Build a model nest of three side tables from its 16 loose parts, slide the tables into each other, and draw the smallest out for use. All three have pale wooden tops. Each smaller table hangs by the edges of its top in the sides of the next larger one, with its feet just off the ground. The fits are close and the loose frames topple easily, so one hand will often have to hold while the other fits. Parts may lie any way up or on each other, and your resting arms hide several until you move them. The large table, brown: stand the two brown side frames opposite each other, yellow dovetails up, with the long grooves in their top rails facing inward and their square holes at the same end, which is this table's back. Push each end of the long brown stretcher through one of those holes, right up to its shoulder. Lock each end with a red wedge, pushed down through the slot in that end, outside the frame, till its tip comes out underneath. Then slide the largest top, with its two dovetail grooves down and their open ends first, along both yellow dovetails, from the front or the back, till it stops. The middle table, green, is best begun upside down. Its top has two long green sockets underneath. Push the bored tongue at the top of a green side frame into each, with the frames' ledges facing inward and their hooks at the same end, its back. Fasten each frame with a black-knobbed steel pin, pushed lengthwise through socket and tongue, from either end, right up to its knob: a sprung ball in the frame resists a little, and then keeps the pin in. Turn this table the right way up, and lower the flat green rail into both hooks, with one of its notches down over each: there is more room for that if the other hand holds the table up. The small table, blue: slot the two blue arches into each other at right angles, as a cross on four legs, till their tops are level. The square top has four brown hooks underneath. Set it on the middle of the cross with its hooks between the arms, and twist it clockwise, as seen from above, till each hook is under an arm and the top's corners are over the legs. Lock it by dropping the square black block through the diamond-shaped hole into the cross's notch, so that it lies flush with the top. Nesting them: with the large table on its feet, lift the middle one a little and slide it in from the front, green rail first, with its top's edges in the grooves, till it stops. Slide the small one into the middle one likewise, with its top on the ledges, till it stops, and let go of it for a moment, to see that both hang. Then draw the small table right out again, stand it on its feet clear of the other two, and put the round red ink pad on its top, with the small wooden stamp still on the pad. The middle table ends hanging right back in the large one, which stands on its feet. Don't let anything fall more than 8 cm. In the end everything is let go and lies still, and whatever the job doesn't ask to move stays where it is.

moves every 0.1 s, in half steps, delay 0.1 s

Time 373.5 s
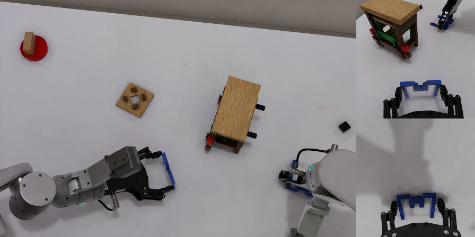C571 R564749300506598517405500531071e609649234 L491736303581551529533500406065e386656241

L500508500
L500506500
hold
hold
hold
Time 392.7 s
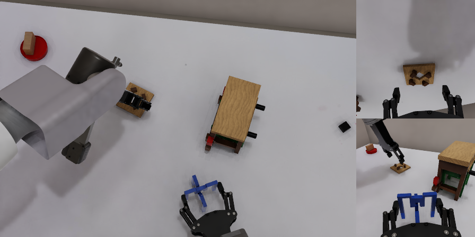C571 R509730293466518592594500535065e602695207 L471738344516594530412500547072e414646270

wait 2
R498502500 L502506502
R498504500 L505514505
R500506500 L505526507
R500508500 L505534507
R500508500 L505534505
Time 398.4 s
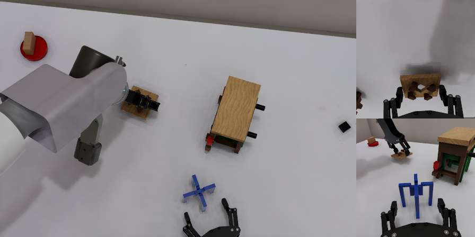C571 R512738285464519591593502537071e604694203 L476742343526594523409516539062e415649271

R521462489487476526500 L540460452470466454490
R532448510486470534500 L541466446467466452490
R531440522483462543500 L539470446469466452490
R539434533485460542500 L543468444469466452490
R539436533483460543500 L540470440467468452490
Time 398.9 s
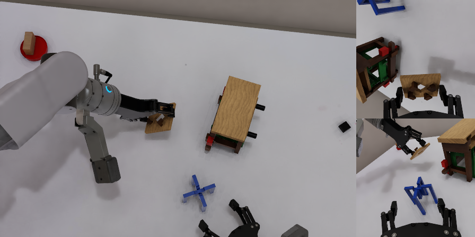C571 R517729283434517573573538557071e616676199 L488731330560579512420561500062e405651263

R541438535482458545500 L542470440467468452490
R541438535482458545500 L543470442465466450490
R537442535481462541500 L542470438465468450490
R531448534483466537500 L542472438467468452490
R518460528488474528500 L544470438467468452490
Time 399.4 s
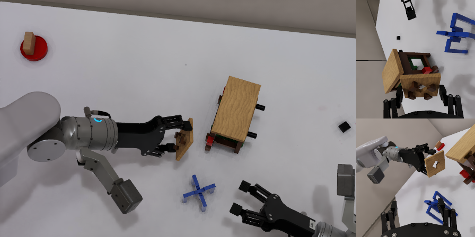C571 R525715288408495540524572565071e618670203 L500722316587548516462583458062e395657253

R509470525493482521500 L544470436465468450490
R498480514498488512500 L544470436465468450490
R494488513 L546472433465468450490
R495490507e498508498 L540476438468474456490e497542474
R496492503e497508494 L535484443471478464490e502542482
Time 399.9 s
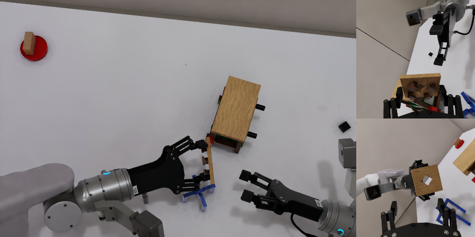C571 R526710292405485529507578562071e615674210 L512712302593512535517571431062e390664245

R498496500 L526484464480482472490
R496496501 L520490471487490481490
R496496501 L508496487493496493490
R496496501 L503500492
R498496500
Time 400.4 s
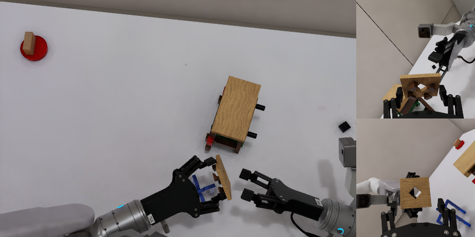C571 R526710292406485529507578562071e615675209 L516710295589501545536557426062e391670243

R498496500
R498496500
R498496500
R498496500
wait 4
R496498503
R492498503498498502500
R485496506
R479494509
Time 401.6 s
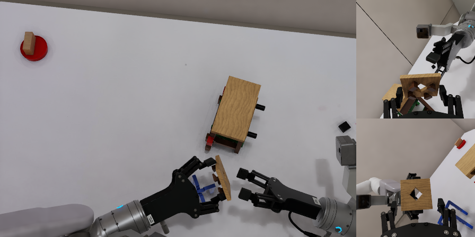C571 R524710293405484528506578562071e614675210 L516710295590501545536556426062e391670242

R477494509
R475494507
R479494507
R481494507
R488496504
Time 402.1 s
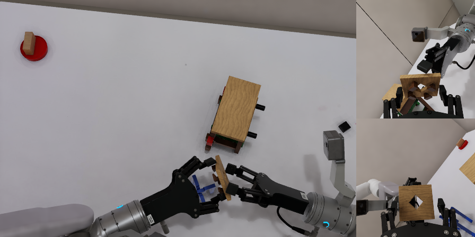C571 R519709295405484528506578562071e613677212 L516710295590501545536556426062e391670243

R492496501
hold
hold
hold
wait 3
R500500500502500500460
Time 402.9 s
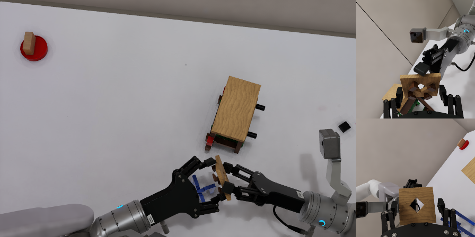C571 R518708295405484528505578562071e613677213 L516710295590501545536556426062e391670243

R500500500502500500460
R502502500500500500460
R502502500500500500460
R500502500500500500460
hold
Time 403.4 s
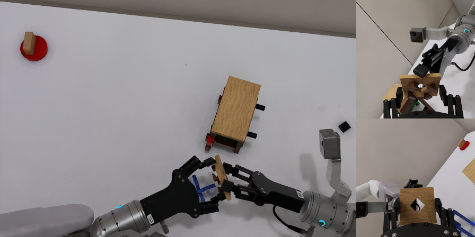C571 R518708295405484528505578563061e612677213 L516710295589501545536556426062e391670242

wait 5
L502498500500500500514
L502498500500500500512
L502500500500500500510
hold
hold
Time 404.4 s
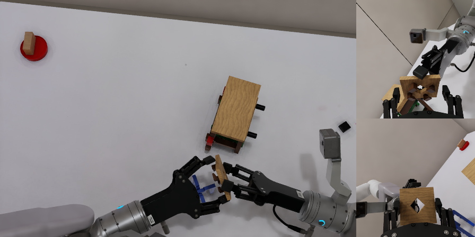C571 R518708295405484528505578563061e612677213 L516709295590501544536556426072e391670242

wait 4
L494500499
L487500496
L474500487
L467500482
L459508479494498501500
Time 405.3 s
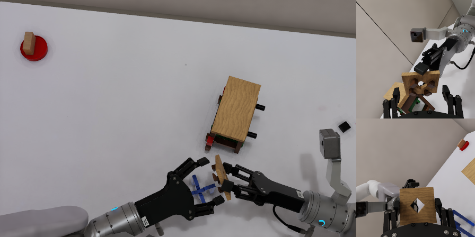C571 R518708295405484528505578563061e612677213 L513709294590501545536557426072e389668240

L455514478488498504500
L455536482473498510500
L458550485462496515500
L462562491452494520500
L465572495445494523500
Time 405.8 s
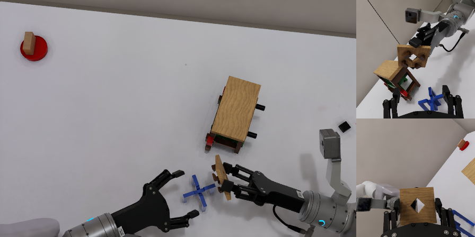C571 R518708295405484528505578563061e612677213 L502719289587520545534540415072e384662233

L469572496445496523500
L474568499448494521500
L484552504462496517500
L493542505471498512500
L501524508485498506500
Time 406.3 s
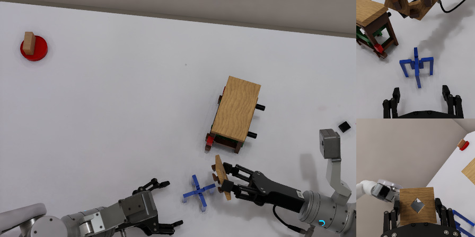C571 R518708295405484528505578563061e612677213 L495738288578555530534504406072e383659233

L505512509494500503500
L505502505
hold
hold
hold
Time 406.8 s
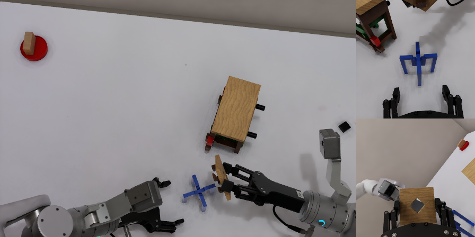C571 R518708295405484528505578563061e612677213 L496740289577558528534500406072e384660235

L503500504502500500460
L506502503500498500460
L515508504500498500465
L519514506500500500484
L521516505500502500494
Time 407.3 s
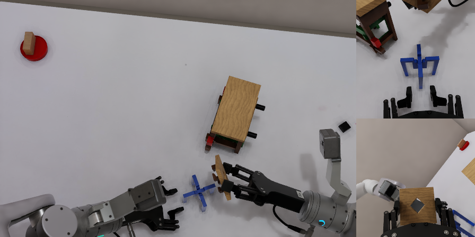C571 R518708295405484528505578563061e612677213 L498741290577558528535500406028e385662237

L519518508
L517516506
L515514506
L510510503
L506506501
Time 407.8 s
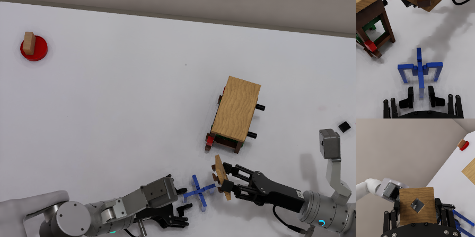C571 R518708295405484528505578563061e612677213 L502745291577558528534500406025e388665241

hold
hold
hold
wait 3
L500500500500498500476
L500500500500498500476
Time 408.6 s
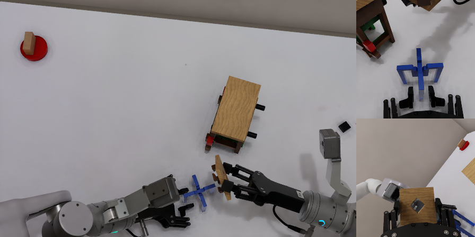C571 R518708295405484528505578563061e612677213 L503745292577558528534500406018e389666242

L502498498500500500488
L502498498500502500494
L500498498500502500494
L500498500500500500494
hold
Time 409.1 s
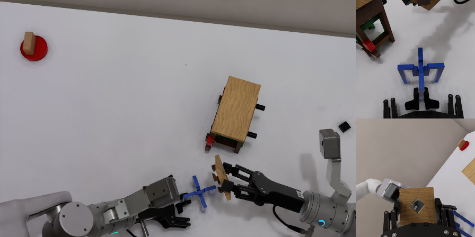C571 R518708295405484528505578563061e612677213 L503745291577558528534500406007e389666242

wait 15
R498502500505496493490
R496506499509492489490
R494506503517486480490
R490512501526480468490
R486512504533474461490
